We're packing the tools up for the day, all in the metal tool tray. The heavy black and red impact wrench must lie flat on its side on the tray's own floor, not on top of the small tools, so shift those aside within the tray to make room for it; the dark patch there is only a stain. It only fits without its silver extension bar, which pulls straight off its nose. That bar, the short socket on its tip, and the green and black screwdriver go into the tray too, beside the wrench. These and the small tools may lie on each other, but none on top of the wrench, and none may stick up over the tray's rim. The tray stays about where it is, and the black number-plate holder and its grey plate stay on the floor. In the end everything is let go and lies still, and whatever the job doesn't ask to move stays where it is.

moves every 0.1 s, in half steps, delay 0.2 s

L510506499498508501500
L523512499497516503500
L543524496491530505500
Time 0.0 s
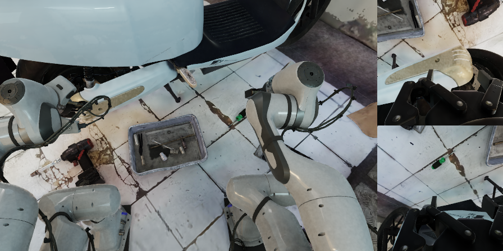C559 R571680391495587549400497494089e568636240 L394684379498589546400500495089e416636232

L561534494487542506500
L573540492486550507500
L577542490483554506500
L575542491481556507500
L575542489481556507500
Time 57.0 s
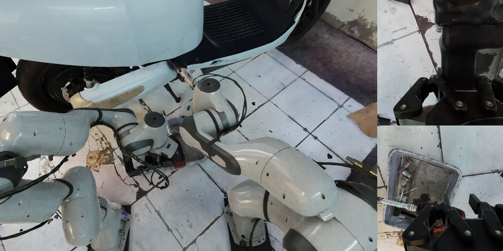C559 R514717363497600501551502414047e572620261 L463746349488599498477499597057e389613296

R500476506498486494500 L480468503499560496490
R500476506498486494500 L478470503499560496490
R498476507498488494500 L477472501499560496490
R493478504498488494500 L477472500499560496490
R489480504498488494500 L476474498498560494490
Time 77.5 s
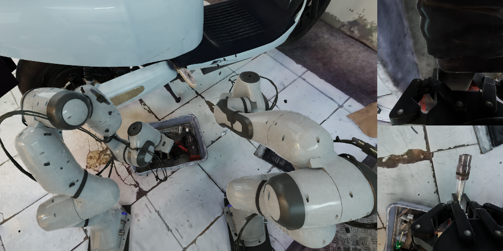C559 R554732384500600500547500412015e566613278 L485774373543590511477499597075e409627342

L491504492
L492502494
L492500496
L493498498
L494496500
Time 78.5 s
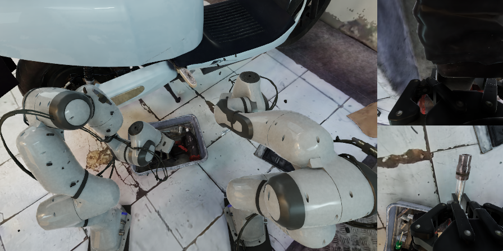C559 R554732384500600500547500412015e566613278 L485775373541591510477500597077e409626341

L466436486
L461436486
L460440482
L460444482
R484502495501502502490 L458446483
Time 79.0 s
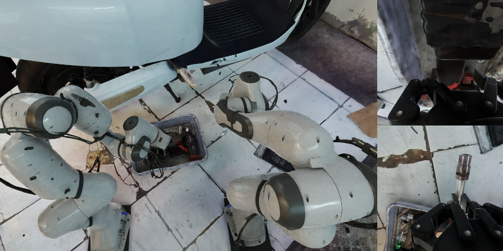C559 R554732384500600500547500412015e566613278 L481765373541591510478500598077e402621331

R466506493501504502490 L454448484
R440512485503508501490 L447450487498496501500
R421516480503510501490 L441450489498496501500
R428518482504510501490 L452456491
R428522482504510501490 L450452490497496497500
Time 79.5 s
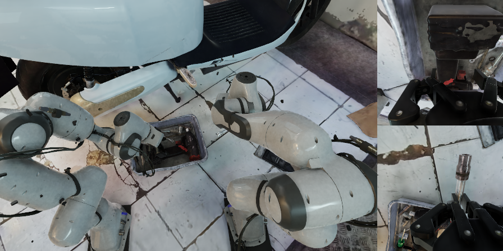C559 R546732382499600500545500410015e566613278 L471756372537592509478499597077e392616314

R427524485506512500490 L443446488497494497500
R434524487506512500490 L446446489498494494500
R430526488507512502490 L440442491499494496500
R428530489505512502490 L435440490499494496500
R434530491505512502490 L439442489499494496500
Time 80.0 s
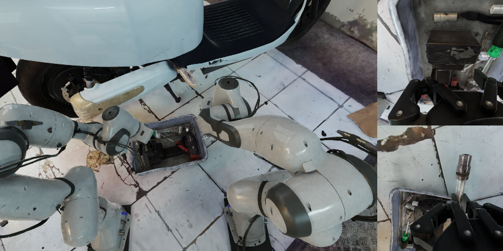C559 R532734378500600502539502408015e566613278 L458751372533594507475502597077e382616300

R430530492503510503490 L434442491502494499500
R428530495503510503490 L427444491503494501500
R427530498503510503490 L427446491501494504500
R425528503503510503490 L422448493502494506506
R422528508501510504490 L416448497503494509506
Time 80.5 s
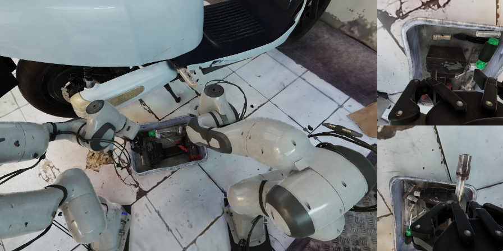C559 R519737375499600504533504406015e564612281 L443745371530595504472505596077e373620284

R418528509500510506490 L410448501504494511500
R441524512499506504490 L434458504505496509500
R439524513500506506490 L432460504506496511500
R438526515500506506490 L425462504505496513500
R427528515498508507490 L411460505502496518500
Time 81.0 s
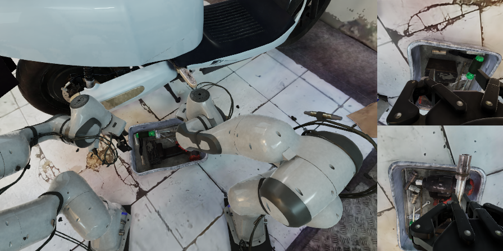C559 R507740374497600504528505404015e561611287 L430739369525597502468506594083e369625270

R441524512498506507490 L427466508505496515500
R431528515498506507490 L433466508505498513507
R419530517499506509490 L437470507505498513507
R426530517499506509490 L445474506504498511505
R417536522499506509490 L460478507507500508500
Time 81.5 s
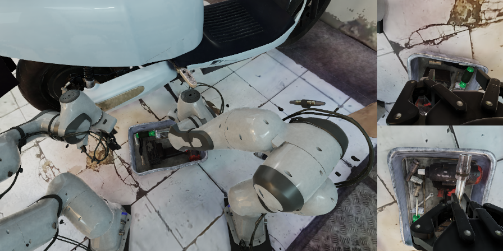C559 R496742375494600504525505403015e557610295 L418735369518598500465506593089e370627264

R414542527499506509490 L475482507506500506500
R433536527499504509490 L483486506508502506500
R435544537501504508490 L485488505508502506500e485520482
R441546544501502508490 L486488507508500506500e485520482
R452542540502502506490 L487488506508500504500
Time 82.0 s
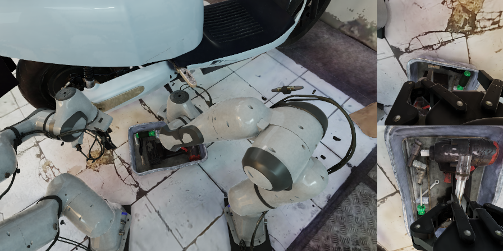C559 R483746377489599503521505402015e552611307 L414733369516599500464506593089e370628262

R456542538502502506490 L493488504505498502500
R462540538502502506490 L496492501
R466536537502500506490
R472534535502500506490
R478530533 L502504499
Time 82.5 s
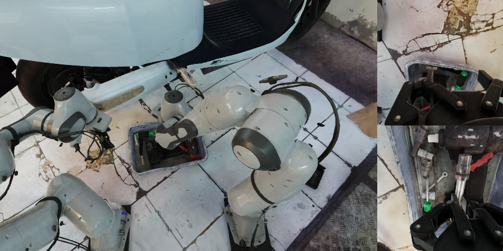C559 R475751382486599504520506402015e548613317 L413731370513599503465502594089e369630260

R484528533 L502506499
R490526531503500503490 L502506499e491506503
R489524529 L502506499e489506504
R490524527503500503490 L504504499
R491522524 L506500500
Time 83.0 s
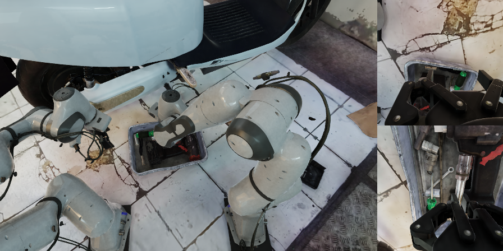C559 R471754385484599504520507402015e546615323 L412732370513599503464502593089e368630260

R495520521 L506498500
R498518518 L503498501
R501516515
R503514514
R503512514
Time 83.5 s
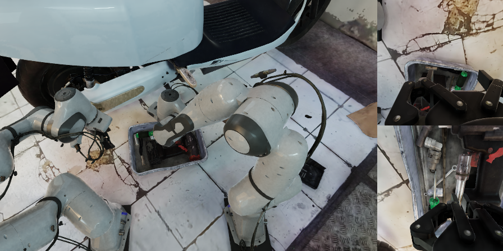C559 R469755387484599503519507402015e546616326 L413732370513599503464502593089e367631260

R504512511
R502510506
R501506502
hold
hold
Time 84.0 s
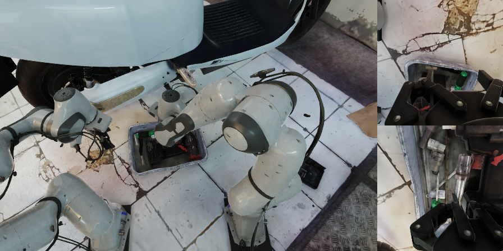C559 R470757388483598505519508402015e545617328 L413732370514599503464502593089e367631260

R500496500
R500496500
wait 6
R503500501
R504504505500502500490
R508510512498504501490
R511518520
R508532518498504501490
R505544515
R499558511
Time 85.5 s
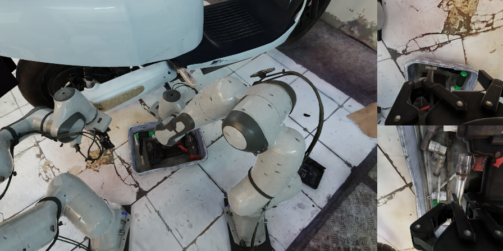C559 R471757390483598505518508402015e545617329 L413732370514599503464502593089e367631260

R496568506
R492568503
R492566501
R492556501
R492548503
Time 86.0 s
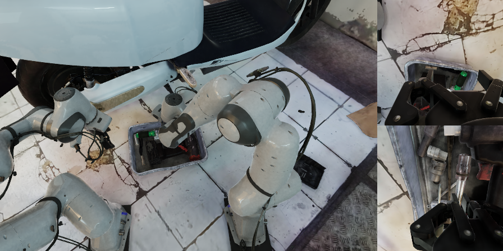C559 R472767391484599505517508402015e543621335 L413732370514599503464502593089e367631260

R493538504
R493530504
R493520504
R495514504
R495510504
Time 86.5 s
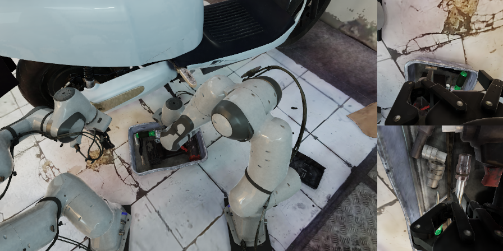C559 R472773390483599504517507402015e540624339 L413732370513599503464502593089e367631260

R497508503
R497510503500502500514
R499510503498502501511
R498508501498500501511
R500506500
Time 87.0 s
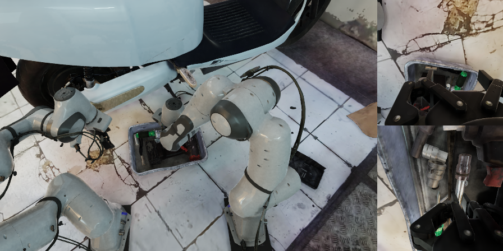C559 R471773391483598505517507402023e540624340 L413732370513599503464502593089e367631260

R501506497
R503506497
R503504497
R503502497
R503502497
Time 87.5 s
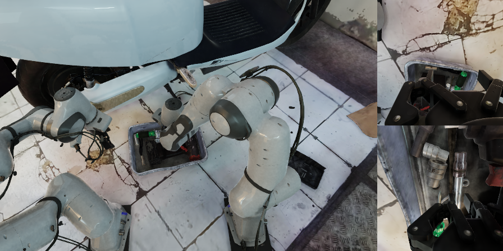C559 R471773391483598504517507402027e539625341 L413732370513599503464502593089e367631260

R503502497
R503502497
R503484497
R503466497
R503430497
R503396497
R502366489500500494506
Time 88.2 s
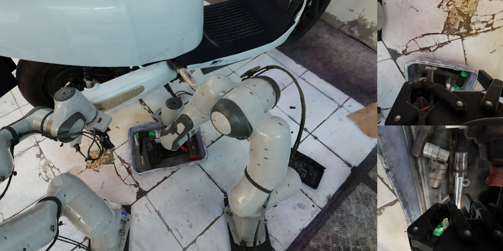C559 R471773391482598504517507402027e541624340 L413732370513599503464502593089e367631260

R505348477501500489506
R501340449499500479522
R499340424498498471517
R498360420498500471524
R496380427500502475515
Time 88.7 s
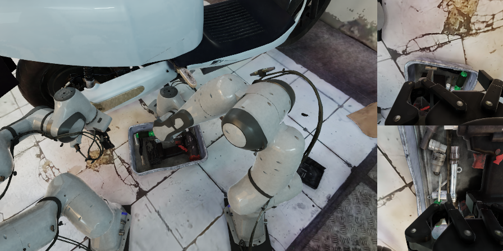C559 R469751388489599500519502402045e546617327 L413732370513599503464502593089e367631260

R503420453500504483507
R508452474502506489500
R511474490502506493500
R509484495501506496500
R507486496501504496500
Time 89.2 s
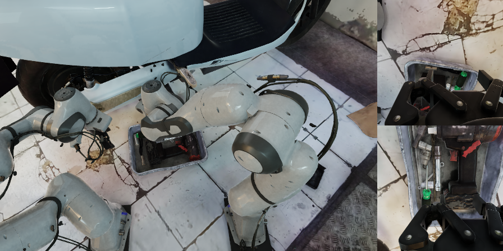C559 R468738379498600499520500402060e548612314 L413732370513599503464502593089e367631260

R505486496
R504486499
R504486499
R504488499
R504492499
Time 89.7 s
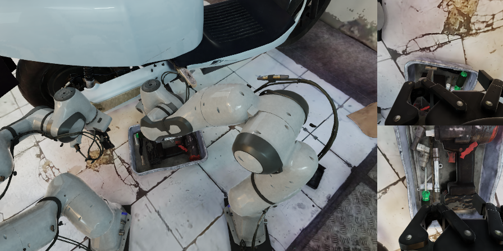C559 R468737379500600499518499402060e548612314 L413732370513599503464502593089e367631260

R502496499
hold
R502504499
R502506499
R502506499
